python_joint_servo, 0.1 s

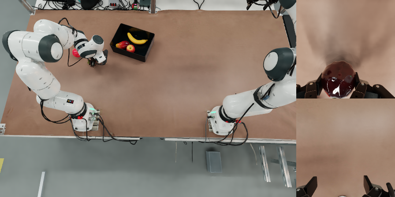R joints -1 -1 -4 -88 -1 84 -2, 526 -570 482, -7 -2 -100, -4 -100 2, 89. L joints -11 13 0 -145 49 145 37, 419 515 28, 1 43 -90, -100 3 0, 57. Camera -206 13 1176, 27 2 -96, 3 -100 -1
right.servo_j([-0.018, -0.020, -0.071, -1.541, -0.014, 1.461, -0.039])
right.gripper.move(0.089)
left.servo_j([-0.196, 0.233, -0.001, -2.537, 0.847, 2.526, 0.646])
left.gripper.move(0.057)

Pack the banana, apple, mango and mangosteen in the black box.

left.servo_j([-0.190, 0.200, -0.010, -2.548, 0.814, 2.516, 0.678])
left.gripper.move(0.017)
